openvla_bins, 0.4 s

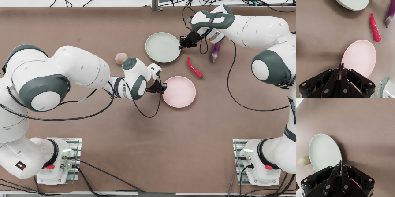R 206 -323 1175, -50 28 82, 86 18 47, 5. L 78 -38 1079, 46 30 84, 89 -15 -43, 5. Camera 1042, -1 -32 -95

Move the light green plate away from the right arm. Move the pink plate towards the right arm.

128 128 128 128 128 128 0 128 128 128 128 128 128 0
